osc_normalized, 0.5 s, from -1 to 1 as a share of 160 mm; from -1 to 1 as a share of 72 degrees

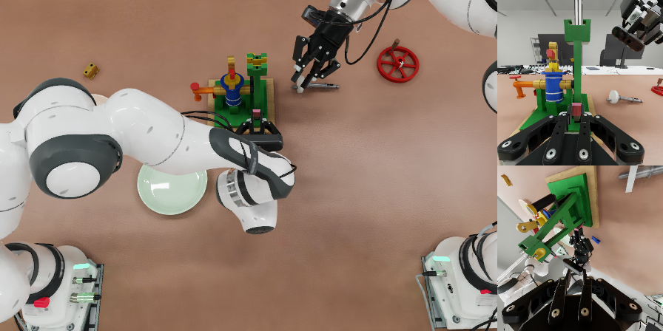R 441 -113 220, -68 55 -49, -24 -79 -57, 30. L 418 -3 73, 97 -1 -24, -1 -100 1, 21. Camera -66 13 1039, 33 1 -94, -2 -100 -2

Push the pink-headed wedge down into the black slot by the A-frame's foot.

[0.000, 0.000, 0.000, 0.000, 0.000, 0.000, 0.34, -0.001, 0.001, -0.086, 0.000, 0.000, 0.000, 1.00]
